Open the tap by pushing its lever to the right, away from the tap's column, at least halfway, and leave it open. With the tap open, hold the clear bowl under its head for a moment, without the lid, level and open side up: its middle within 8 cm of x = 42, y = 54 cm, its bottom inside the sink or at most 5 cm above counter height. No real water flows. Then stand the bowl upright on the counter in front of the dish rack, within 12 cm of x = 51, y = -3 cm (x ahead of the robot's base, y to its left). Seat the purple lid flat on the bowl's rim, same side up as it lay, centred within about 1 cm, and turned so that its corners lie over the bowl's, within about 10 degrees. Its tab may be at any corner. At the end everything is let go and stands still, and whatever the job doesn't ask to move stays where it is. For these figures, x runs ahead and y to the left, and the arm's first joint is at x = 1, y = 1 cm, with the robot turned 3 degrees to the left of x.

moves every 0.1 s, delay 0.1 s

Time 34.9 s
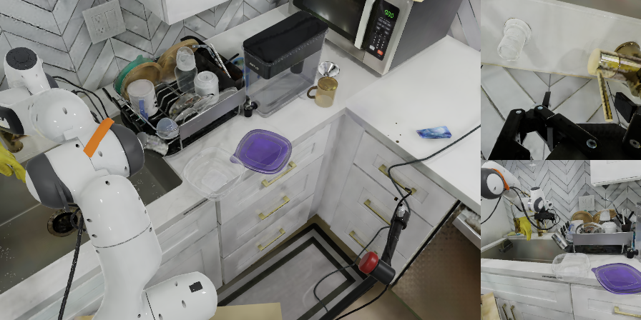C552 R332732482461585535434501425089e427656366

R516504512
R513505510
R510504508
R510504509
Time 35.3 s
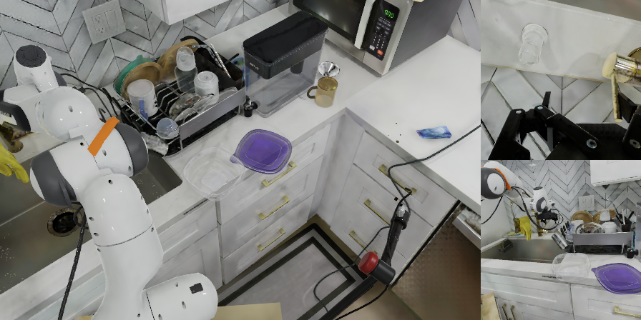C552 R337733485462585536434502425089e428656367

R510503509
R509502509498500502500
R509501509498500502500
R508501509498500502500
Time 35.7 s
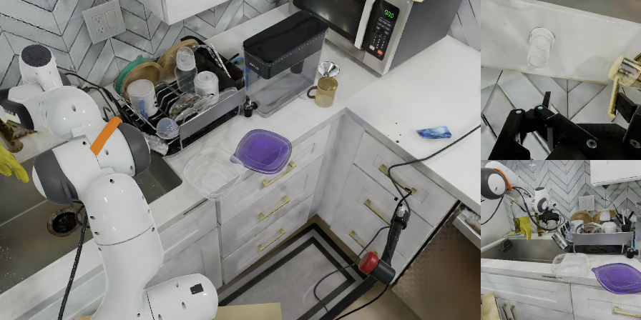C552 R339734487462585536434502425089e429656368

R508501509498500502500
R506501508498500502500
R506501508
R506501508
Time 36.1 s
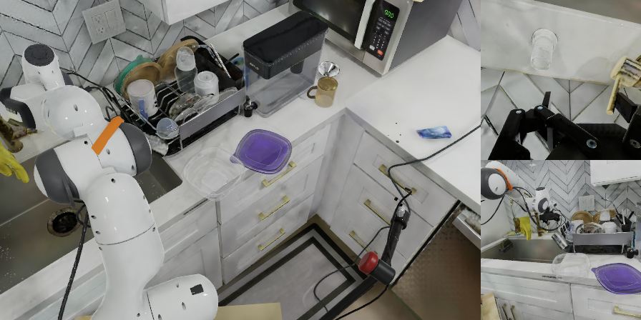C552 R340734487461585536434502425089e430656368

R506501508
R506501508
R506500508
R506500508
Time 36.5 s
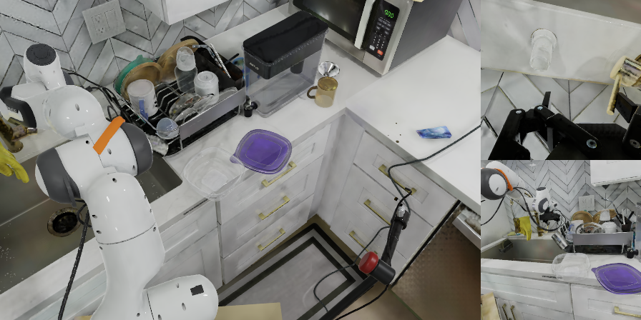C552 R340734487460585534434500425089e430656369

R506500508
R506500508
R506500508
R504494500
R501488492
R505473484
R509460475
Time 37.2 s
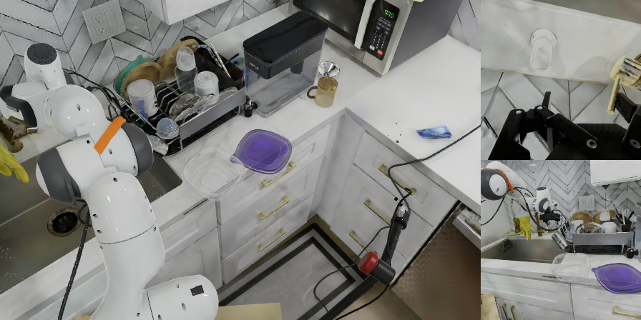C552 R340732488460585535434500425089e431655368

R519448463499502500500
R528443453497502499500
R536456447495504498500
R542470446493506497500
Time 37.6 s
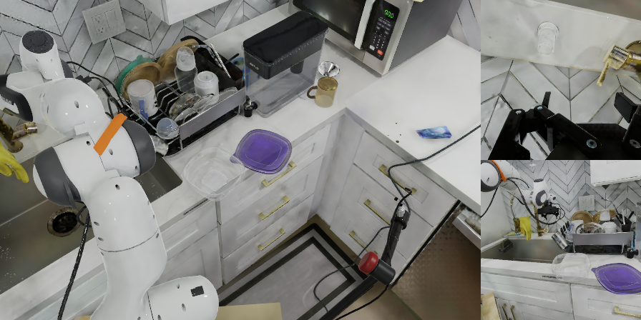C552 R346716483460584537433501425089e435647361

R543484446492507496500
R532495456493506497500
R532500457493507497500
R534502457493509497500
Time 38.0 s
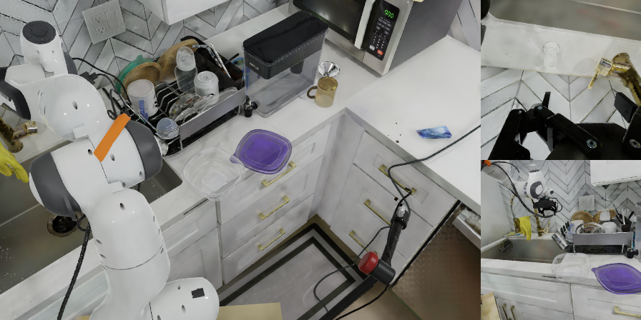C552 R355711475464587534431500427089e440639352

R539502455492510497500
R532501462494509497500
R534499461494509497500
R536499459493510497500
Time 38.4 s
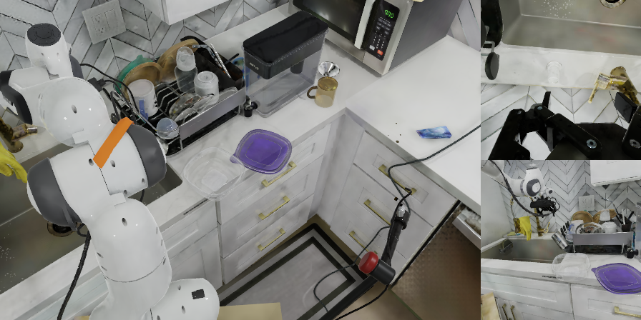C552 R365712467469590532427499432089e443634344

R540499456492511497500
R532498463494510497500
R533498462494510497500
R535499460494510497500
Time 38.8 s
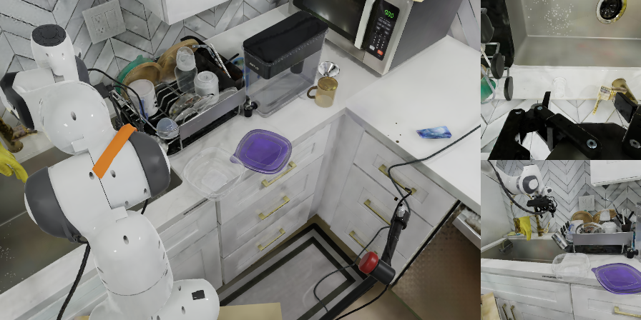C552 R375711460474592529422498437089e446630337

R540499457493511497500
R532499464495509497500
R533498463495510497500
R535499461494510497500
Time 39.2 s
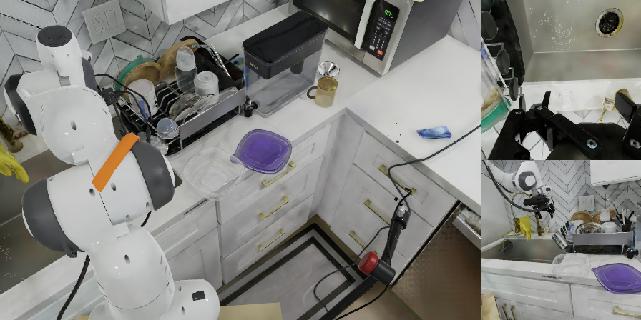C552 R384711453479594526418498442089e449628330

R540499458494511497500
R532499465495509497500
R534499466495509497500
R536500465495509497500
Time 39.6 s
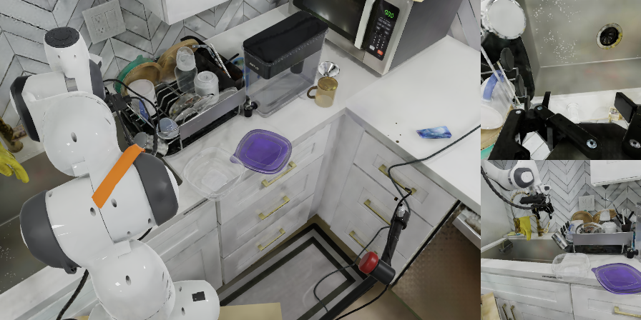C552 R394710446484596522415498447089e451626323

R541501464495509496500
R533501469496508497500
R535501471496507497500
R538502471496506497500
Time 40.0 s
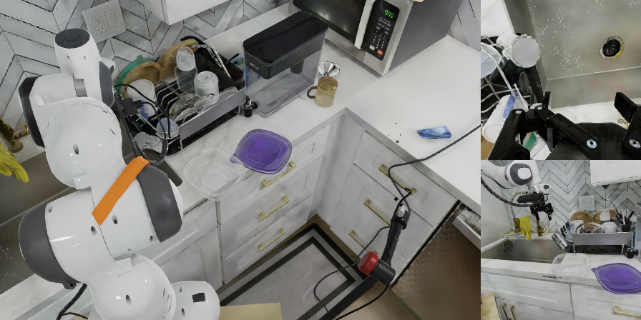C552 R404710440487597518412498452089e453626317

R545503471495505496500
R536502476497504496500
R538503478497501496500
R541504479497499496500
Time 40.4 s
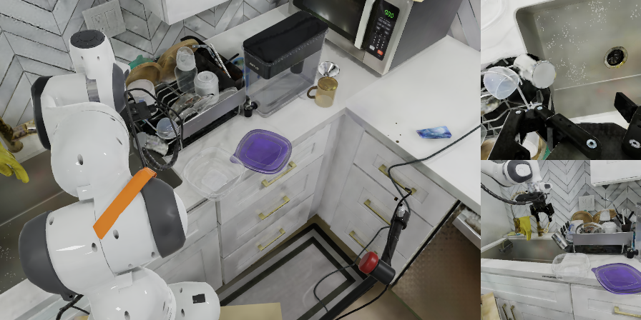C552 R415711435490598515411497455089e455625312

R547506480496498495500
R538504483497499496500
R539505485498498496500
R541506487498496496500
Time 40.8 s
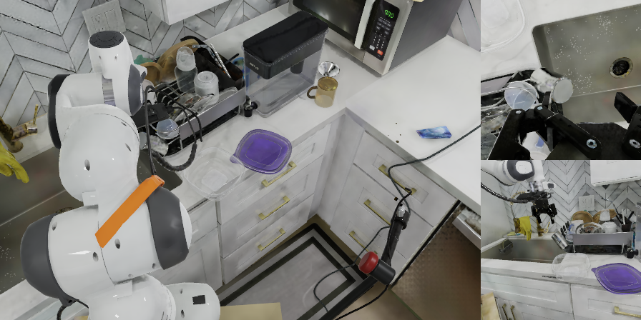C552 R427712433492599511411498454089e456625310

R547507488497494496500
R537506489498495496500
R537506492498494496500
R538508494498493496500
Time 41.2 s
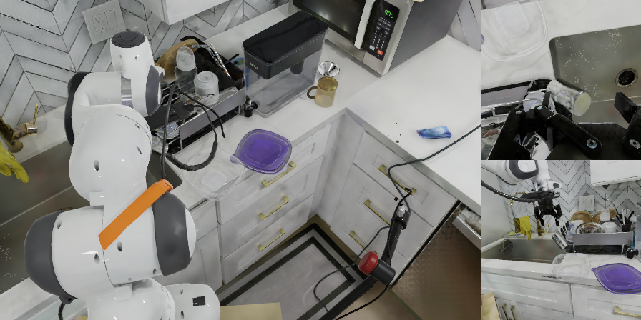C552 R439713433494599509414499449089e458625310

R543509496498491496500
R535508496498493497500
R536510498497493497500
R537511500497492497500
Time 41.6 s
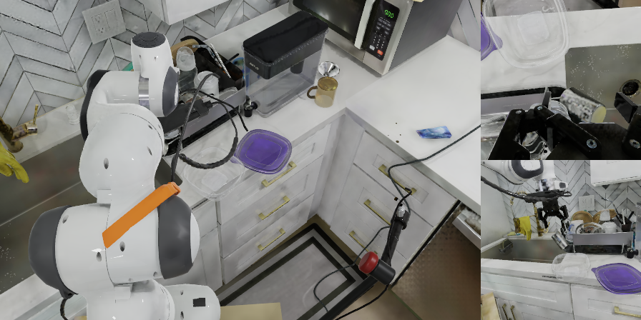C552 R450715433495600507418500442089e459625311

R543512502497490497500
R534509503497493497500
R535508505497492497500
R536507507497491497500
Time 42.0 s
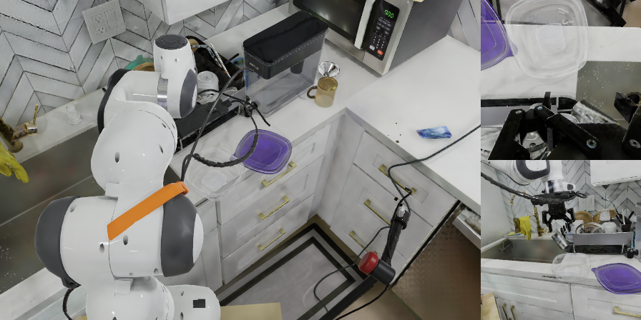C552 R461718434495600505424500435089e460625313

R541508507497490497500
R534507506497493497500
R532506505497493497500
R528505505497493497500
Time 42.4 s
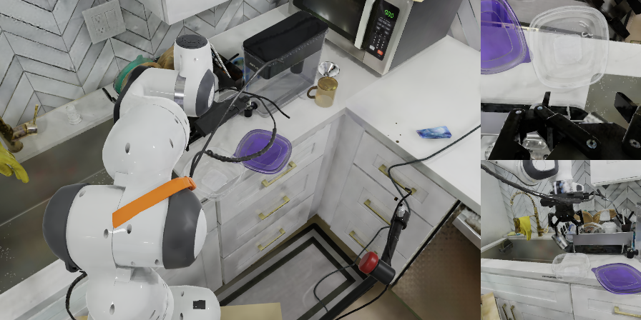C552 R472721436496600503429500429089e461626317

R526505505497493497500
R524504504498495497500
R520504503498496497500
R514502502498497498500
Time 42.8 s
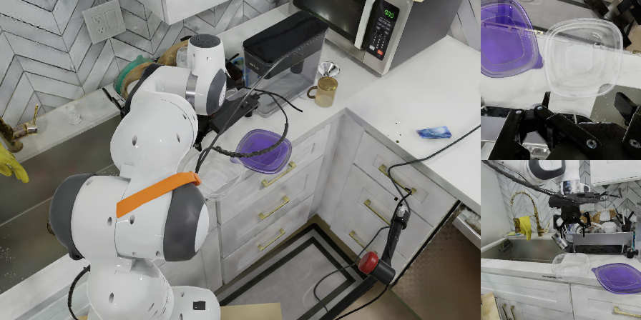C552 R480722437497600502434500425089e461626321

R511502502498497498500
R510501501498497498500
R510501501498498498500
R511501501498498498500
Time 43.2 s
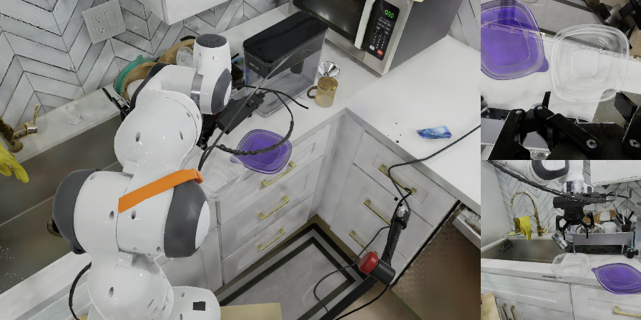C552 R482723438498600501436500423089e462626323

R512501501498498498500
R510501500498498498500
R507501500
R504500499
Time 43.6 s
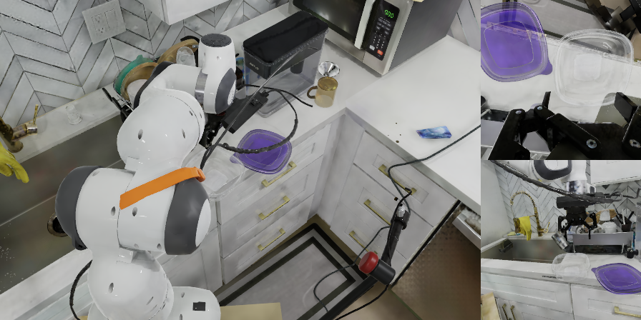C552 R485723439498600501438499422089e462626324

R502500499
R502499499
R502499499
hold
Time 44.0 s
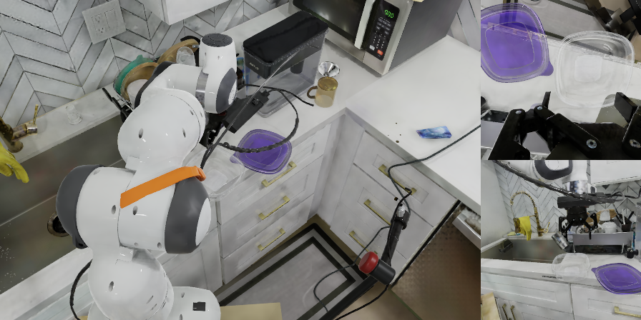C552 R486723438499600500438499421089e462626324

hold
hold
hold
hold
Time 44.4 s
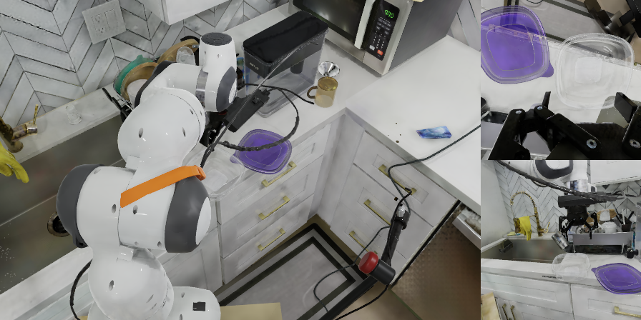C552 R486723438499600499439499421089e462627325

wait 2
R502509504500501500461
R506517507500502500461
R512529513500502500464
R516538519501502500474
